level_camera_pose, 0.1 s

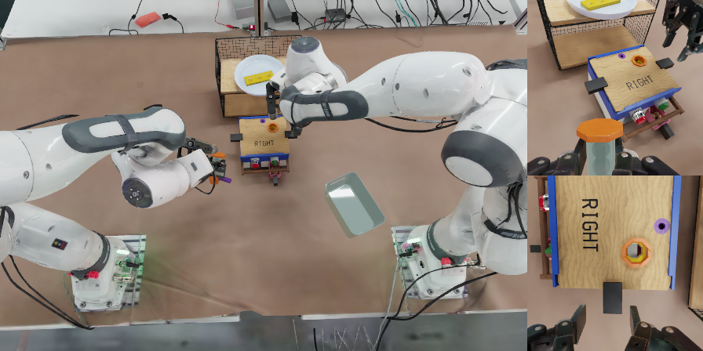R 97 911 581, 0 100 0, -7 0 100, 49. L -147 861 425, 33 74 59, 92 -13 -37, 27. Camera 1055, -1 91 40, 100 1 0
R524728395500600500493500600049 L463715356533574559592487463027

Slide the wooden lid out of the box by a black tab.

R524728395500600500493500600048 L457724362524587544596486475000
